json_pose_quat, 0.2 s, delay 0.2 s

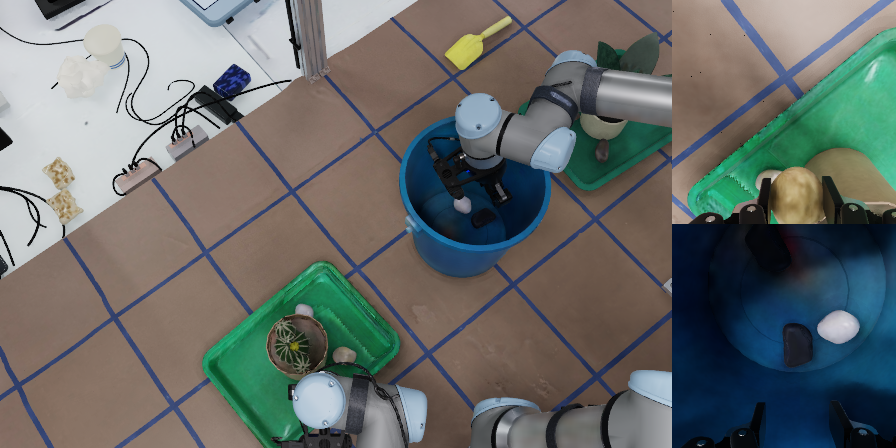R 475 -54 143, -14 -18 -97, 97 -23 -10, 48. L 361 450 142, 15 -13 -98, 61 80 -1, 38. Camera 158 520 1454, 32 -20 -93, -61 -79 -4
{"right": {"position": [0.475, -0.054, 0.143], "rotation": [0.025, 0.776, 0.620, -0.110], "gripper": 0.048}, "left": {"position": [0.361, 0.450, 0.142], "rotation": [0.092, 0.317, 0.943, -0.036], "gripper": 0.038}}

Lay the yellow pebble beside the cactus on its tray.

{"right": {"position": [0.475, -0.052, 0.118], "rotation": [0.026, 0.776, 0.621, -0.110], "gripper": 0.047}, "left": {"position": [0.369, 0.474, 0.117], "rotation": [0.100, 0.346, 0.932, -0.038], "gripper": 0.000}}
